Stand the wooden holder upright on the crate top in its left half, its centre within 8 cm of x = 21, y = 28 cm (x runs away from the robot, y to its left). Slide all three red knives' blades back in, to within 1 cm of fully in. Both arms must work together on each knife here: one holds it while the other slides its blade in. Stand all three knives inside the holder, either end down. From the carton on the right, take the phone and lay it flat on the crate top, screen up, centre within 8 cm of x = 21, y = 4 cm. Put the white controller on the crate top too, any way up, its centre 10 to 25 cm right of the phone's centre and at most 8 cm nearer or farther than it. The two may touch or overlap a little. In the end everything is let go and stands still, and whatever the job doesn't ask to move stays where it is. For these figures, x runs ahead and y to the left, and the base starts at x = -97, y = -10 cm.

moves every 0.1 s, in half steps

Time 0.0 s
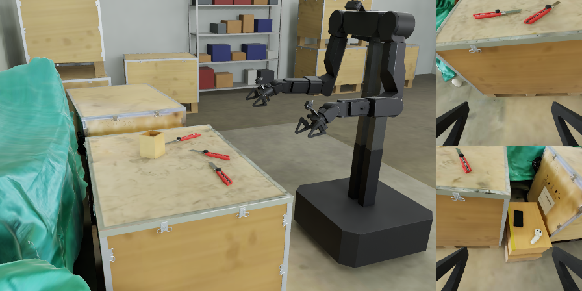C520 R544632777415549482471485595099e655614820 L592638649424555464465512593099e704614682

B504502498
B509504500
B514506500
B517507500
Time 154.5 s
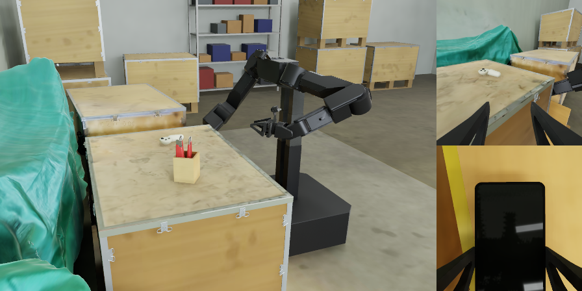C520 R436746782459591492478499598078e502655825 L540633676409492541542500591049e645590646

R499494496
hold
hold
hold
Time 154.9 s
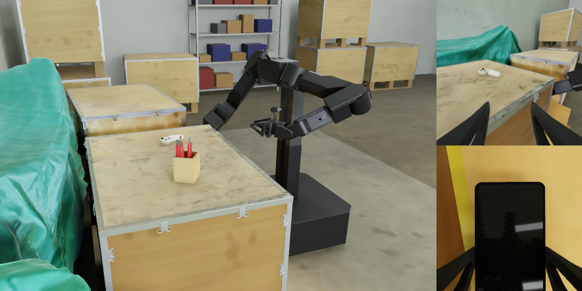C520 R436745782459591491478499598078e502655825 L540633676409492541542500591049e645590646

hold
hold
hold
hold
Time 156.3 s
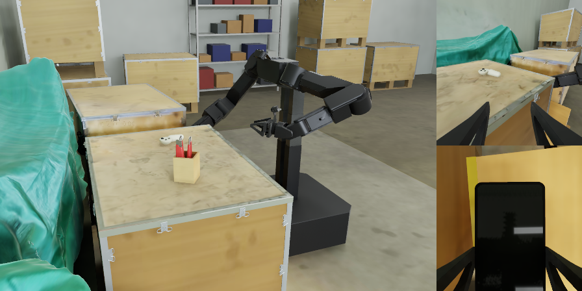C520 R436728785461591486467500594078e501650841 L540633676409492541542500591049e645590646

R496422492497480503490
R495422496499480502490
R491418497499482504490
R482410491498482506490
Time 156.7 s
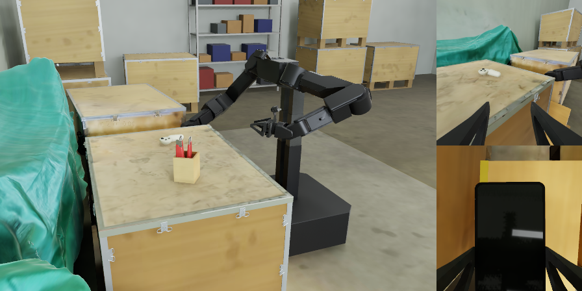C520 R437715787465592482456500590078e500644850 L540633676409492541542500591049e645590646

R483408489498482506490
R484410490498484506490
R490414492496484505490
R493416491497484503490
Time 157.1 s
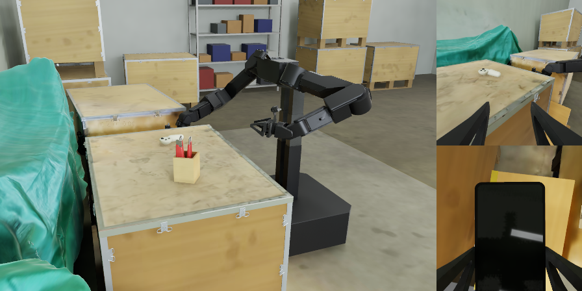C520 R436700787466592478446500584078e498637857 L540633676409492541542500591049e645590646

R490414492499486504490
R487410489496488505490
R488410487496486505490
R488410491496486505490
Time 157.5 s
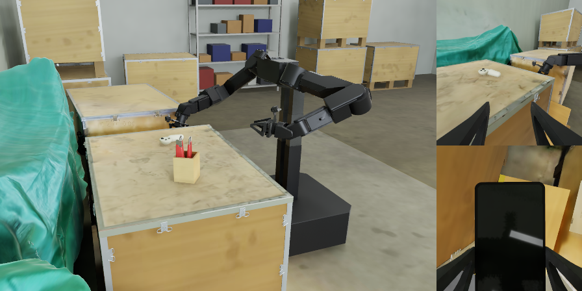C520 R437687786469592475438500579078e496631861 L540633676409492541542500591049e645590646

R485408495496488505490
R485406495496490505490
R487408489496490505490
R488410485496488505490
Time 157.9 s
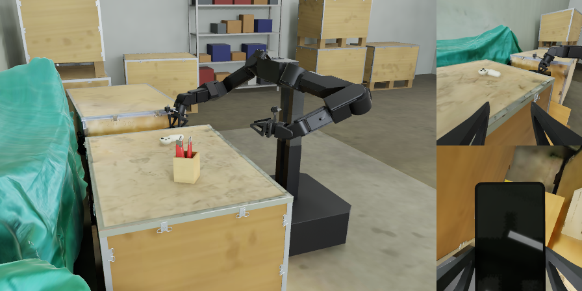C520 R437672785472592473432501573078e494625864 L540633676409492541542500591049e645590646

R490410480496488505490
R489412477496490505490
R493414468496490505490
R494416464496492505490e471454487
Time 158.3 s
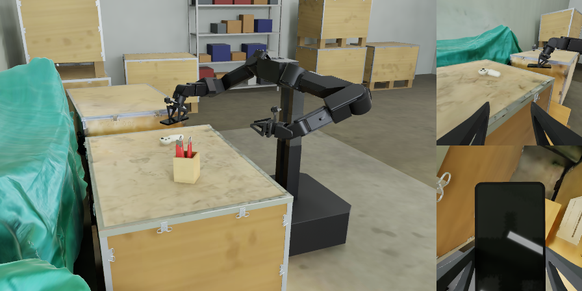C520 R437658782474592470427501569078e490619863 L540633676409492541542500591049e645590646

R493424455496492505490e467454480
R492434450500490506490
R491458443499494502490
R490474426497494501490
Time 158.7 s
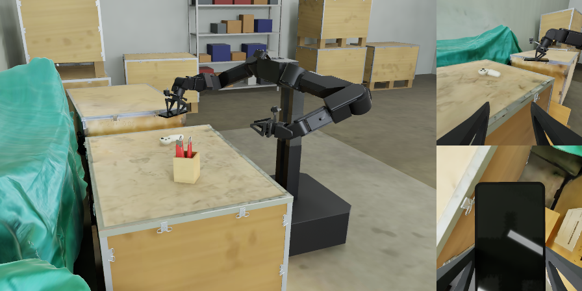C520 R437647773473591468424500565078e485613858 L540633676409492541542500591049e645590646

R482484421e459472436
R471490428e459464436
R467490433
R470492425
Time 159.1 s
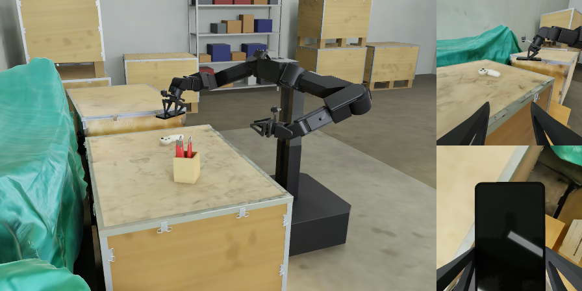C520 R434645759474591467423501564078e478609846 L540633676409492541542500591049e645590646

R472498424
R469494427e471470426
R466490428e474462425
R466486430
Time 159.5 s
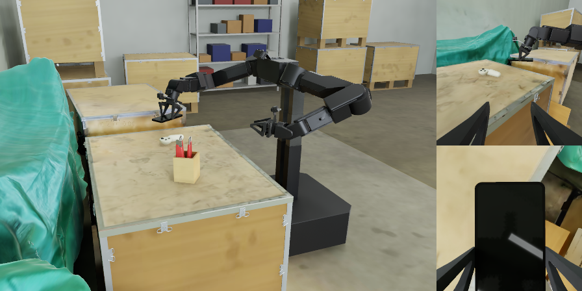C520 R431645744474591467423501563078e474606832 L540633676409492541542500591049e645590646

R467490426
R470494425
R469494433
R469490444e491468435
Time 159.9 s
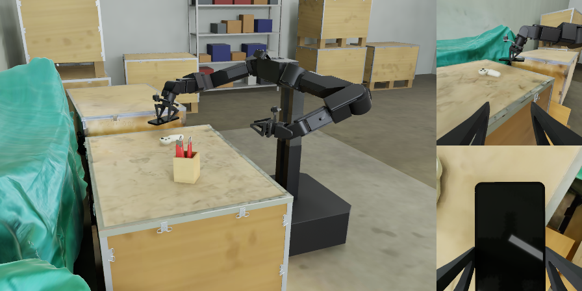C520 R428645730474591467422501563078e472604819 L540633676409492541542500591049e645590646

R473490456e494466447
R478490479
R480492480
R482494479
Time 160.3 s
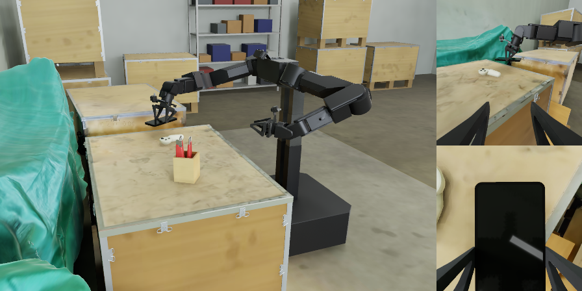C520 R426645726474591468423500564078e471600813 L540633676409492541542500591049e645590646

R484490473
R486486474
R484488479
R485490488
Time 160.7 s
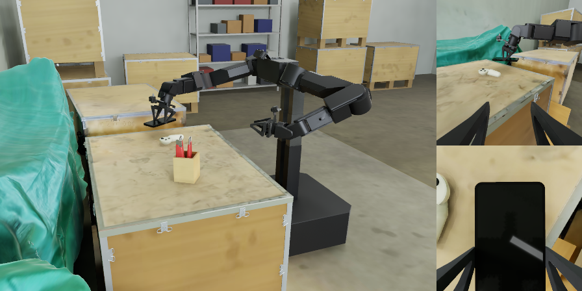C520 R425645722474591468423501564078e471600808 L540633676409492541542500591049e645590646

R486492486
R487490483e499478478
R488488481e499476474
R487486489
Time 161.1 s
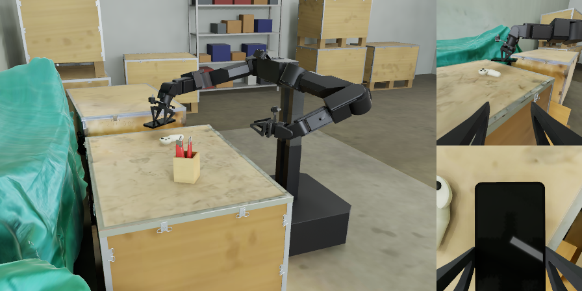C520 R425645720474591468423500564078e471598806 L540633676409492541542500591049e645590646

R487488495
R488492498
R491492497
R489490496
R491490497
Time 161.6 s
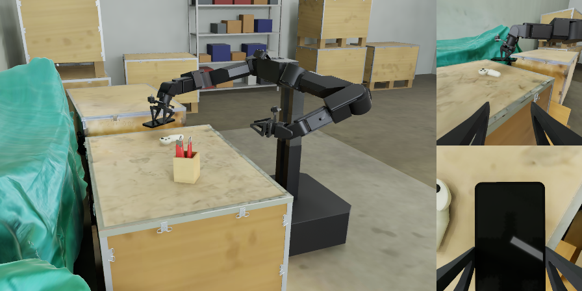C520 R424644720473591468423500564078e471597805 L540633676409492541542500591049e645590646

R493492495
R498496495
hold
hold
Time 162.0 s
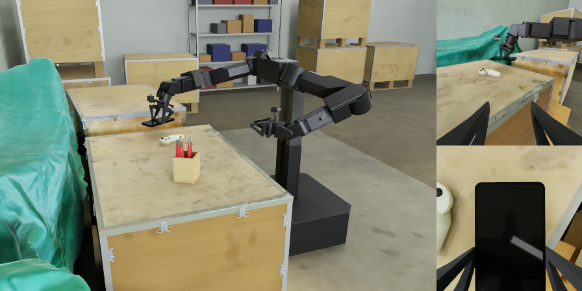C520 R423643719473591468424500565078e471596804 L540633676409492541542500591049e645590646

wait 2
B499503506
B500507511
B500510517
B501514519
B501515520
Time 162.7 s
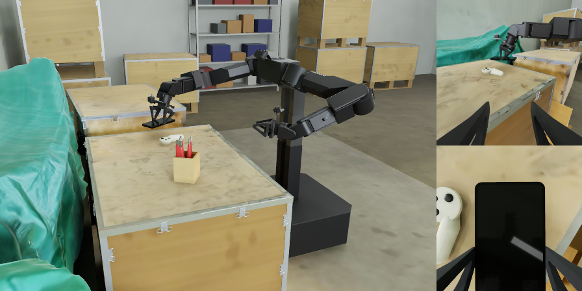C520 R425643713474591467422500563078e471596799 L543633673408492539539500592049e649590645

B502516521
B502516521
B502516520
B502515520
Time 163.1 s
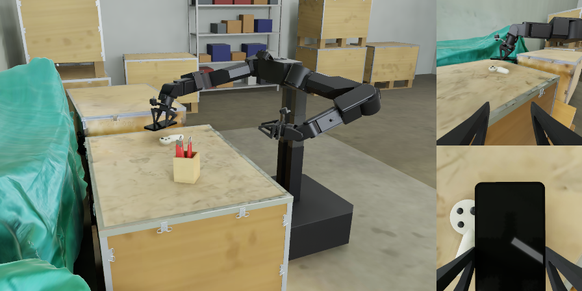C520 R429643702475591466420500560078e472596790 L548633667407492535535500594049e655590643

B503515520
B503515520
B503515520
B503516520
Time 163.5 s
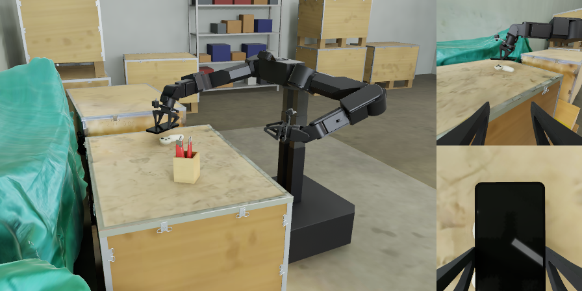C520 R433643691476591465417500556078e472596781 L554633661406492532532500595049e661590642

B503516521
B503516520
B503515520
B503515520
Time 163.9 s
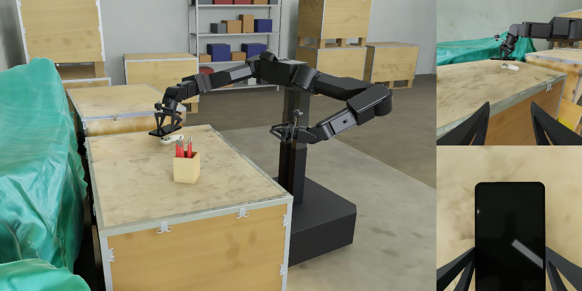C520 R438643681478591464415500553078e473596772 L559633655404492528528500596049e668590640

B502515520
B502515520
B502515520
B502516521
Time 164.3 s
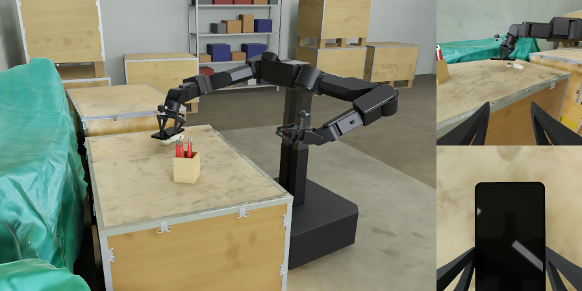C520 R443643671479591464413500550078e474596763 L565633650403492524524500597049e674590639

B502516521
B502516520
B502516520
B501516520
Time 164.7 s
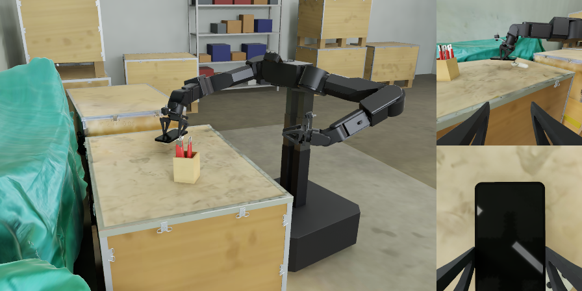C520 R448643660481591463411500546078e476596754 L571633645402492520520500598049e680590638

B501515520
B501515520
B501512515
B500508509
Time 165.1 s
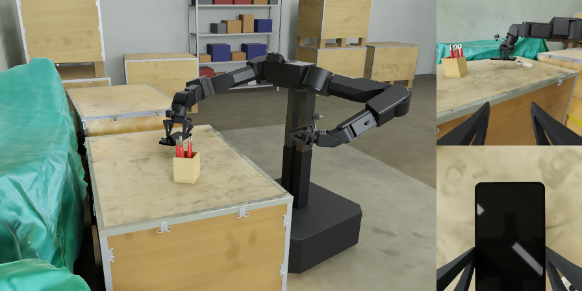C520 R453643651482591462410500543078e477596747 L577633640402492516517500599049e686590638

hold
R498502503
R498502503
R496502502
hold
R496510495
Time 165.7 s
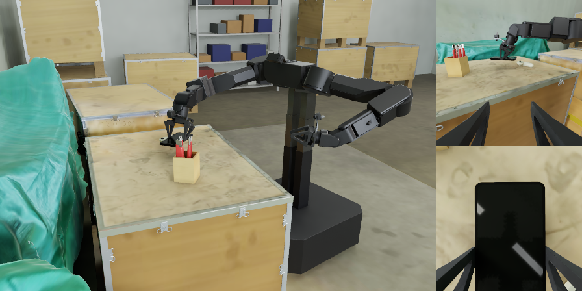C520 R454643649482591462409500542078e478596744 L578633640402492516516500599049e687590638

R496520488
R490538476
R491554464501504498490
R492564473502506497490
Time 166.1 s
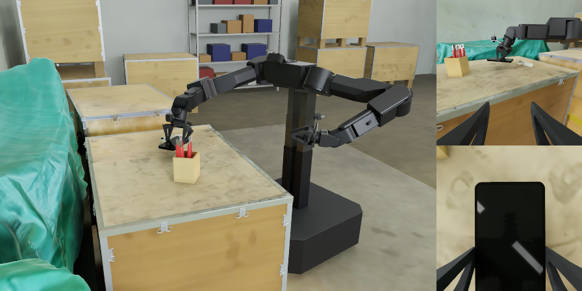C520 R453646643482590460409500541078e480597739 L578633640402492516516500599049e687590638

R492568484505504496490
R492568501505504496490
R493564507504506498490
R500552507
